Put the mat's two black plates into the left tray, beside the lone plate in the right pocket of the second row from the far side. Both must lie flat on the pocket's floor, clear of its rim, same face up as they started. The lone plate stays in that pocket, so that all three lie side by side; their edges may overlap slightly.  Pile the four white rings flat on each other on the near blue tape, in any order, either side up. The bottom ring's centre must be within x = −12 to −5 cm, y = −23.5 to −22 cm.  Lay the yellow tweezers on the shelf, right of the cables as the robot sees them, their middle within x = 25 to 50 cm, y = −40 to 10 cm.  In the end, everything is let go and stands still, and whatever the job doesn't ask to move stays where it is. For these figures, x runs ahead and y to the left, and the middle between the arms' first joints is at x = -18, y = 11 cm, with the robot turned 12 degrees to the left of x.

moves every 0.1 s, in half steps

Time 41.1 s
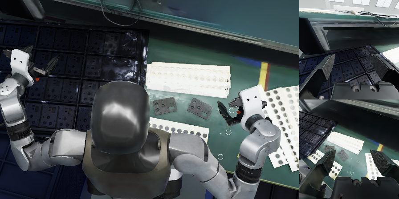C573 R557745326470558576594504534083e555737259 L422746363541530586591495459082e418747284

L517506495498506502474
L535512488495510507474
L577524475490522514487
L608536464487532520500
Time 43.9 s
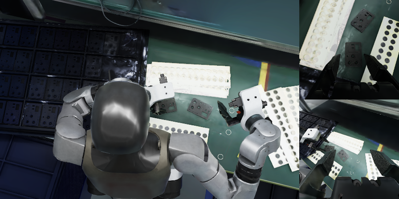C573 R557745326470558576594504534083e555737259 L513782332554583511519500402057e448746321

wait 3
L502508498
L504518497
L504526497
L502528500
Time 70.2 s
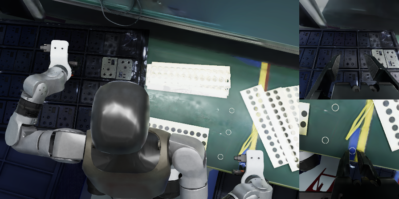C573 R573788282502587549600501496016e532735242 L436765367505570572600500493057e413739297

R498504502
R498504502
R498504502
R498502502
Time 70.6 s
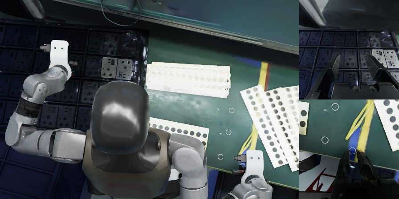C573 R573788282501587549600501496016e532735242 L436765367505570572600500493057e413739297

R498502502
hold
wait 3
R500500500500500500514
R500500500500500500508
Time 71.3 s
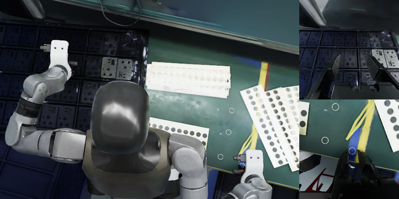C573 R573788283501587550600501496023e532736242 L436765367505570572600500493057e413739297

hold
hold
hold
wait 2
R500484500
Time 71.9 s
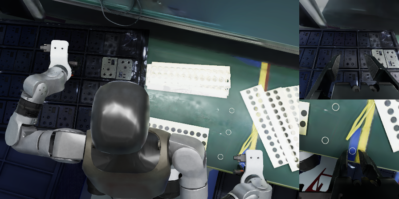C573 R573788283501587549600501496024e532735242 L436765367505570572600500493057e413739297

R500468500
R499436518
R496416539502496500500
R489438581502490500500
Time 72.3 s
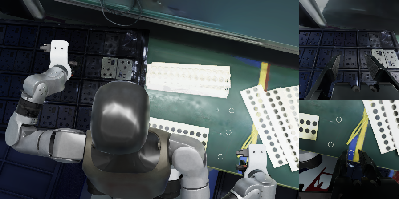C573 R573778287501587549600499499024e535733242 L436765367505570572600500493057e413739297

R483470610502486502500
R478494627503484504500
R475502623499484504500
R475506622496484503500
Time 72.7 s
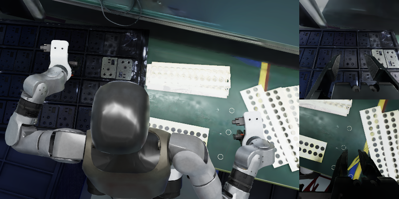C573 R570775311495586551599499511024e548737252 L436765367505570572600500493057e413739297

R476508617494482503500
R481534586494490503500
R489558556494496503500
R493558530
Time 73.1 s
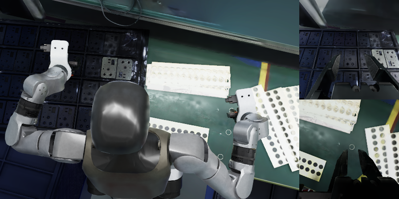C573 R567781326491587549599501517024e555741266 L436765367505570572600500493057e413739297

R497542519
R499522508
R499508508
R499498508
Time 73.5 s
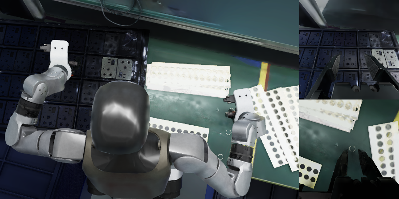C573 R567785327491588547599501517024e554743267 L436765367505570572600500493057e413739297

R499496508
R499496508
R499496508
R499498506
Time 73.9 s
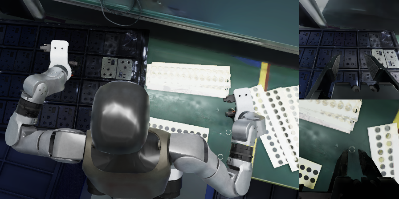C573 R567785327491587548598501517024e554743267 L436765367505570572600500493057e413739297

hold
hold
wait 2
R500508500
R500516502
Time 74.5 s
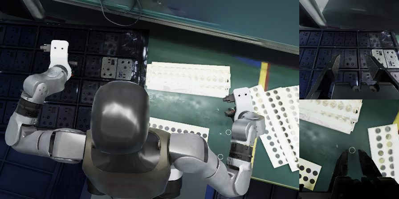C573 R567785328491587548598501518024e554743267 L436765367505570572600500493057e413739297

R500520502
R500520502
R500514500
R500506500
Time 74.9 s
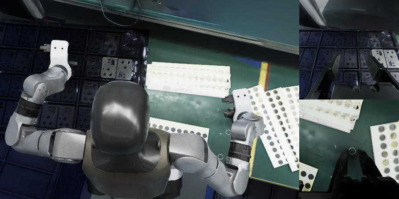C573 R567788328491587548598501518024e553744268 L436765367505570572600500493057e413739297

hold
hold
hold
R500502500498502500486
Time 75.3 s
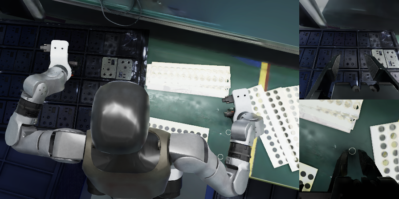C573 R567788328491587548598500518021e553744268 L436765367505570572600500493057e413739297

R500502500498500500486
R500502498498500500492
R499500496500500500494
R499500496500500500494
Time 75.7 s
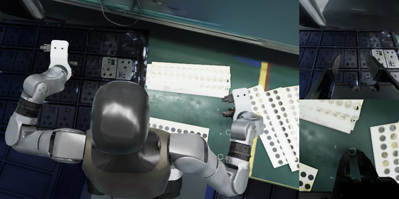C573 R567788328491587548598500518016e553744268 L436765367505570572600500493057e413739297

R500500498500500500494
R500484500500502500504
R500466500
R503436481500504500500
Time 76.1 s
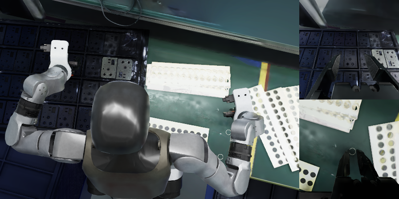C573 R568785327492588547599500516016e554743266 L436765367505570572600500493057e413739297

R504416463
R508438424504510501500
R511466395504514501500
R515482380506518499500
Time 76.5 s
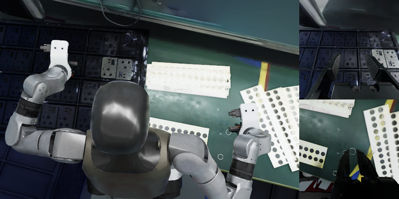C573 R569778310495589546600502507016e550738254 L436765367505570572600500493057e413739297

R520480385510514496500
R520486385510516496500
R521490381507516495500
R518518408503510495500
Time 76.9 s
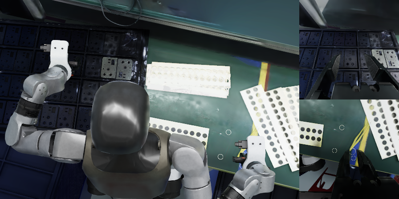C573 R572778288501587549600501496016e536733242 L436765367505570572600500493057e413739297

R514544439
R509550466
R502542477
R502522488
